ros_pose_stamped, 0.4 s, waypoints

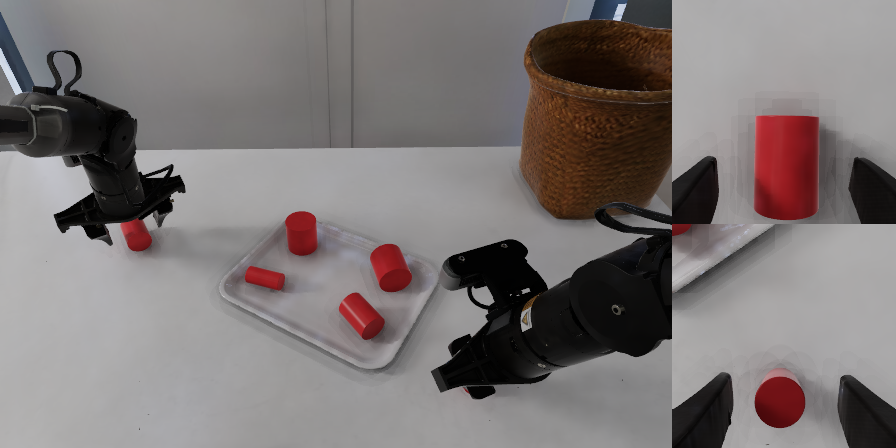R 277 -163 49, 38 17 -91, 42 -91 0, 56. L 509 303 36, 33 23 -92, 55 -83 -1, 70. Camera -3 -26 472, 77 4 -64, 3 -100 -2
right_pose: {position: {x: 0.2770, y: -0.1628, z: 0.0494}, orientation: {x: -0.955, y: -0.208, z: -0.207, w: 0.045}}
right_gripper: {position: 0.0565}
left_pose: {position: {x: 0.5093, y: 0.3032, z: 0.0362}, orientation: {x: -0.937, y: -0.282, z: -0.195, w: 0.064}}
left_gripper: {position: 0.0699}

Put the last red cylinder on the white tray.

right_pose: {position: {x: 0.2789, y: -0.1588, z: 0.0294}, orientation: {x: -0.955, y: -0.212, z: -0.200, w: 0.045}}
right_gripper: {position: 0.0144}
left_pose: {position: {x: 0.5153, y: 0.3054, z: 0.0222}, orientation: {x: -0.939, y: -0.278, z: -0.196, w: 0.057}}
left_gripper: {position: 0.0279}
